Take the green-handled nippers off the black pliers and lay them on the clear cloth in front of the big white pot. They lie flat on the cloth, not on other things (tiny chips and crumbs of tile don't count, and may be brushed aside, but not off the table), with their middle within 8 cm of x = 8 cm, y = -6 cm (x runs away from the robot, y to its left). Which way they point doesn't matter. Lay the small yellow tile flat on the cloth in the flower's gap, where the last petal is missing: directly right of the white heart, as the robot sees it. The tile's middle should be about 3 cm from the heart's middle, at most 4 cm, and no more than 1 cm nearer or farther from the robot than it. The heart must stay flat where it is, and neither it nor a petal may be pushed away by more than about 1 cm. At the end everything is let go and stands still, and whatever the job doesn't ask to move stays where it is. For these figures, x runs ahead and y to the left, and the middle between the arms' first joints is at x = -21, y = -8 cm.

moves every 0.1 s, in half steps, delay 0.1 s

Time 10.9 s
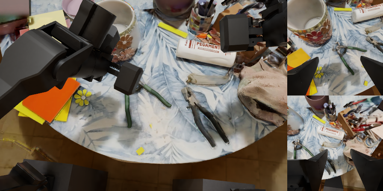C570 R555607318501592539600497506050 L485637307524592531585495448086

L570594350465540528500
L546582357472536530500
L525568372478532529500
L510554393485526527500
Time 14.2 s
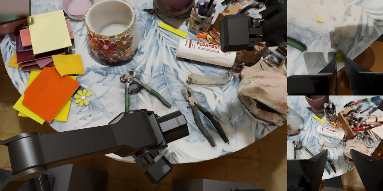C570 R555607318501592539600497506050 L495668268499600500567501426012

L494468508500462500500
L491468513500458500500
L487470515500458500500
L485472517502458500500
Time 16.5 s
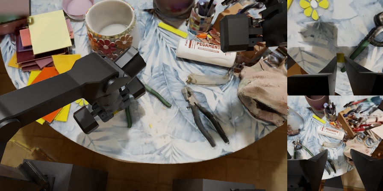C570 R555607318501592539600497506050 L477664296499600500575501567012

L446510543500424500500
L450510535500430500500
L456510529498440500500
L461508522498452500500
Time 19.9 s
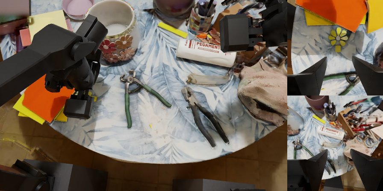C570 R555607318501592539600497506050 L461654308499600499510501599051

L500470502
L500490502
hold
hold
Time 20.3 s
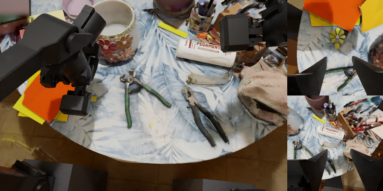C570 R555607318501592539600497506050 L462651308499600499510501599051

hold
hold
hold
hold
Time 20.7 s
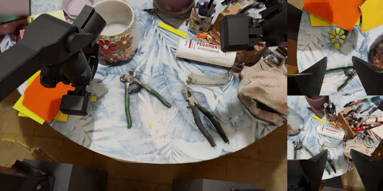C570 R555607318501592539600497506050 L462651308499600499510501599051

hold
hold
hold
hold
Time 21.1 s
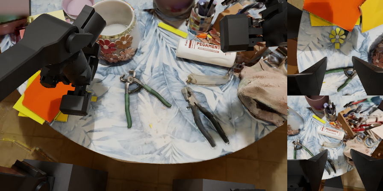C570 R555607318501592539600497506050 L462651308499600499510501599051

hold
hold
hold
hold
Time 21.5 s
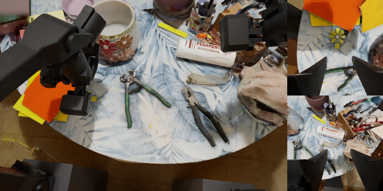C570 R555607318501592539600497506050 L462651308499600499510501599051

done
